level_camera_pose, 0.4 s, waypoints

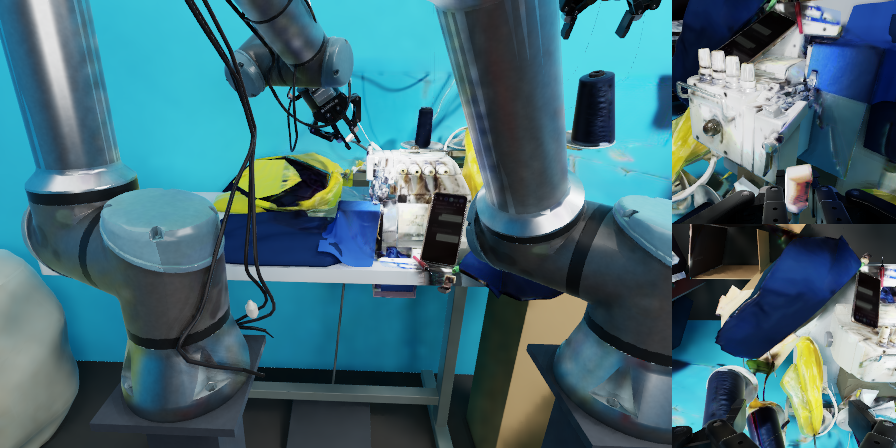R 439 -59 729, 5 88 48, -100 3 5, 88. L 37 147 892, 52 80 29, -82 56 -7, 22. Camera 374, 0 37 93, 100 -1 0
R610485432505588548400503505088 L509537473552580529418556493022

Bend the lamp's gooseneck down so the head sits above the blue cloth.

L507542474562567541431571489000
